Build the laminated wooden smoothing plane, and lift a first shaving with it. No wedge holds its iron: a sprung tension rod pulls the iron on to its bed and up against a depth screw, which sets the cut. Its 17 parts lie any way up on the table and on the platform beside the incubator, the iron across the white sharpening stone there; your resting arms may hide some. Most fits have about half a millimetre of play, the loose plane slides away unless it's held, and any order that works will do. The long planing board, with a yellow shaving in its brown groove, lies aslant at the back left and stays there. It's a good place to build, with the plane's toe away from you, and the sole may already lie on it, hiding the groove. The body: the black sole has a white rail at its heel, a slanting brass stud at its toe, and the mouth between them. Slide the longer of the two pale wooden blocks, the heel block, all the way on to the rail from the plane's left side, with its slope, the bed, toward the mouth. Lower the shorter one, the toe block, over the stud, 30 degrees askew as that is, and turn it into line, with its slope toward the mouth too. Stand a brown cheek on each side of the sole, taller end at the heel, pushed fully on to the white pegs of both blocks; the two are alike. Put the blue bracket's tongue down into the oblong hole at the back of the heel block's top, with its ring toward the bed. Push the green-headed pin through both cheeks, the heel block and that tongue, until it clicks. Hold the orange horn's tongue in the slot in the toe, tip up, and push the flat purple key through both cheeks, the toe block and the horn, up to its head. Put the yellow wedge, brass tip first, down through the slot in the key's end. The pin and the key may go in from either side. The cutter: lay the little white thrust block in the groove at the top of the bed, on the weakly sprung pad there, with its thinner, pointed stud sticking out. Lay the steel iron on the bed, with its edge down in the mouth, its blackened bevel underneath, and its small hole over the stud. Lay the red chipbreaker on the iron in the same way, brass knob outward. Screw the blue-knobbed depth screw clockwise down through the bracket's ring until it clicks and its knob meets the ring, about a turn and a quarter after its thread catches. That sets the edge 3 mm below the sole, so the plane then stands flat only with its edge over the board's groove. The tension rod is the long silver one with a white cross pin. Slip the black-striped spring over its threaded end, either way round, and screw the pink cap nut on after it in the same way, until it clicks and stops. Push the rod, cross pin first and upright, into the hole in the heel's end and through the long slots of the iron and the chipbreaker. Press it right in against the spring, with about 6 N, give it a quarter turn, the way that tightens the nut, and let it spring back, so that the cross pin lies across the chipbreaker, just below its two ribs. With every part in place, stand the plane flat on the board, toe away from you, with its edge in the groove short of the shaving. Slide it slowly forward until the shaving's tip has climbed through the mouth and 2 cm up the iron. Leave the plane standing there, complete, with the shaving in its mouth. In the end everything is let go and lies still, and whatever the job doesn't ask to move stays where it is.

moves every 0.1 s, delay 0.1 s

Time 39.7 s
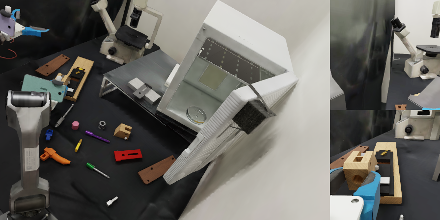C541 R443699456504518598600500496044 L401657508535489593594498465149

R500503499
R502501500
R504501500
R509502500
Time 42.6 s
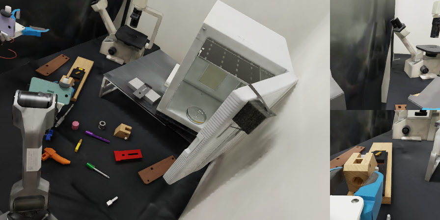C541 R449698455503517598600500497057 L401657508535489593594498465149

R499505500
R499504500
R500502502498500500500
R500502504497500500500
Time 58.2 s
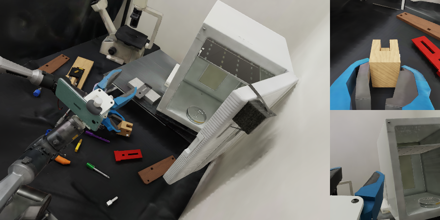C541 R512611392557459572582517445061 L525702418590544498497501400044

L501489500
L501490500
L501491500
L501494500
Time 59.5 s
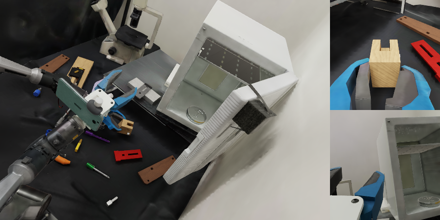C541 R513614392558463573581516444061 L525698419591542498497502400044

R513542508485501507500 L467490519499496499490
R513538505487501506500 L468492519499496499490
R512538503488501507500 L466492519499496499490
R510538502488501507500 L464493517499496499490
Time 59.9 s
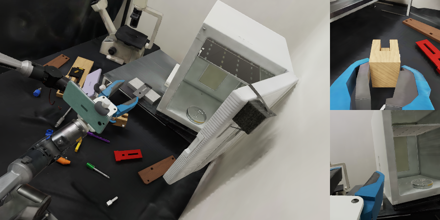C541 R518625394561477576579514441061 L515693425591541504503502400044

R509539502488501507500 L463494514498496499490
R509537500488501507500 L461494514498496499490
R508535498489501507500 L459495513499495499490
R507532498490501507500 L460495512499495499490
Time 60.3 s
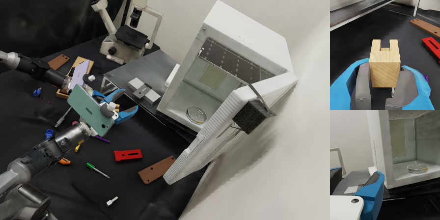C541 R520636394563491577578512438061 L502689431591540509509502400044

R504521499494500504500 L460495513499494498490
R502511499497500502500 L460496514499494498490
R501506500 L463497513499494498490
R501506500 L467494518500492497490
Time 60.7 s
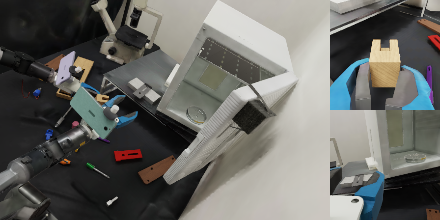C541 R521640393563496577577512438061 L489686436591538516517503401044

R501506500 L471490523500490497490
R501506500 L475490525500489497490
R501506500 L475490531500487498490
R500505500 L475491534500486499490
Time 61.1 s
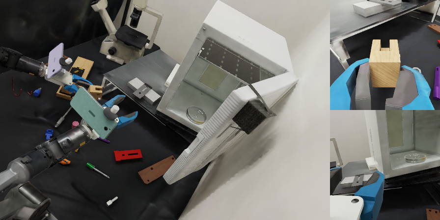C541 R521640393563496577577512437061 L480681443590534527528503404044

R500504500 L474491535499485499490
R500503500 L471492535498484499490
R500503500 L469494533497484499490
L468496532497485500490
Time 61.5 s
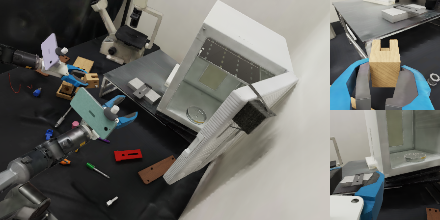C541 R521641393563497577577512438061 L472675454585532542544502410044

L465498529496485501490
L462500527495484501490
L464501524494485501490
L468507527492485502490
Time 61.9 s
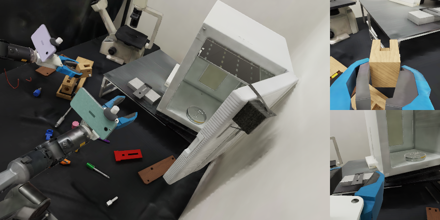C541 R521641393563497577577512438061 L460673464576534555559500419044

L471512532490484502490
L480510525492488502490
L489514529493490502490
L497519534493490503490
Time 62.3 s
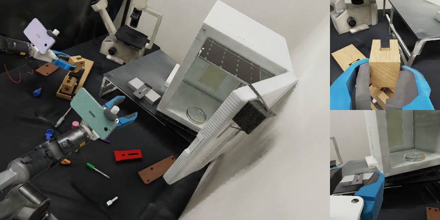C541 R521641393563497577577512437061 L452674472566541564571494430044

L500521535493490503490
L499524538492489503490
L498525540493489503490
L498525539494489503490
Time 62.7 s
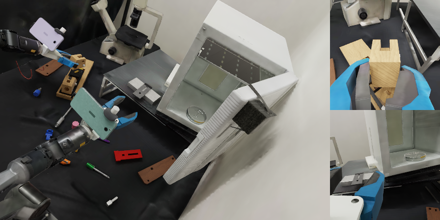C541 R521641393563497577577512437061 L452680484556547568579492439044

L497528534494490502490
L496527529495491502490
L496525524496493502490
L497519517498495502490
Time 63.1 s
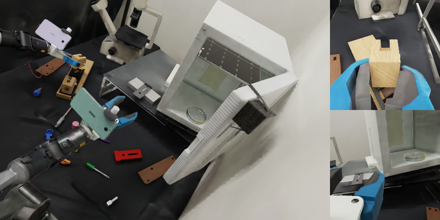C541 R521641393563497577577512437061 L451687493548552570586490449044

L499518512499497501490
L499517508
L500517506
L501517504
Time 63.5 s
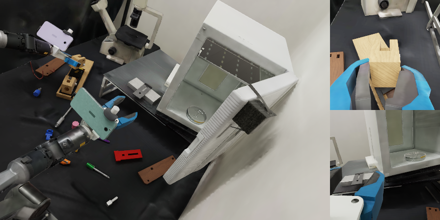C541 R521641393563497577577512437061 L450690497545553572588490453044

L502519502
L502517500
L502517500
L502518499
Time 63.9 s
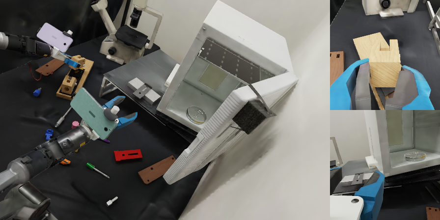C541 R521641393563497577577512437061 L450692497545552573588490453044

L502518499
L502516499
L502514498
L502512498
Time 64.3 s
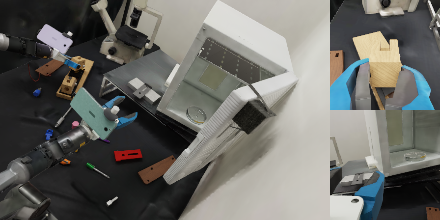C541 R521641393563497577577512437061 L450693497545552573588490453044

L501512498
L501512498
L501511499
L500507500
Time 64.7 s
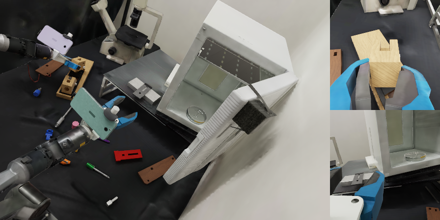C541 R521641393563497577577512437061 L451696497545553572587490452044

L500503500
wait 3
L501499499
L502500499
L502500499
hold
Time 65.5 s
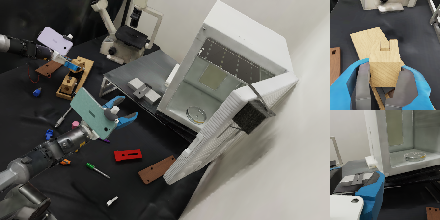C541 R521641393563497577577512437061 L451697497545553572587490452044

hold
hold
L501501500
L501502500
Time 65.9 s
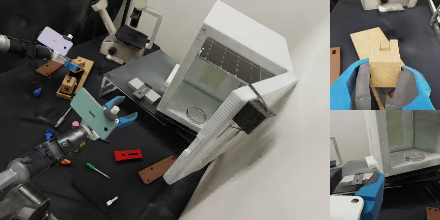C541 R521641393563497577577512437061 L451697497545553572587490452044

L501503499
L502504499
L502505498
L502505497
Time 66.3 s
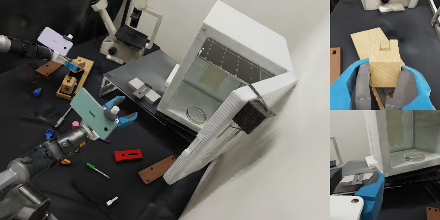C541 R521641393563497577577512437061 L451697498545553572587490453044

L502504497
L503503497
L504502496499501501490
L505502496
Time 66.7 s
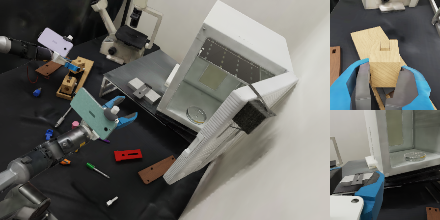C541 R521641393563497577577512437061 L451698497545553572587491452044

L504501497501501502490
L504501497501500502490
L502502498502500504490
L500501499502500505490
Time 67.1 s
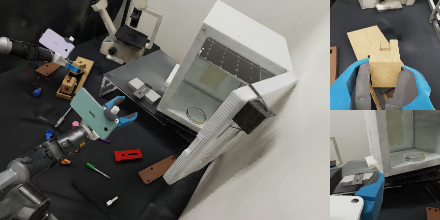C541 R521641393563497577577512437061 L452698496545553572587493451044

L499500499502500505490
L499499499503500505490
L498499499503499504490
L498499499502499503490
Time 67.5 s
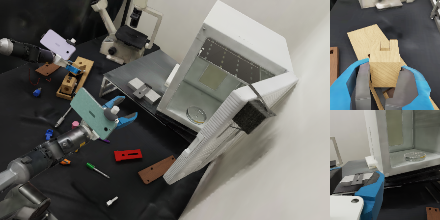C541 R521641393563497577577512437061 L452699496543554573587498450044

L497499498
L497500498
L496500498
L496499497
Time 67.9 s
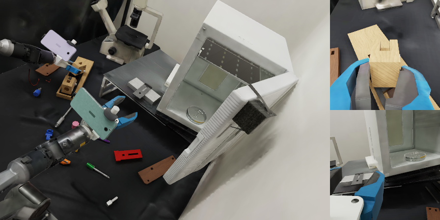C541 R521641393563497577577512437061 L452699495542553573587500450044

L496500498
L496500498501499501490
L496500498503499500490
L495500498504498499490
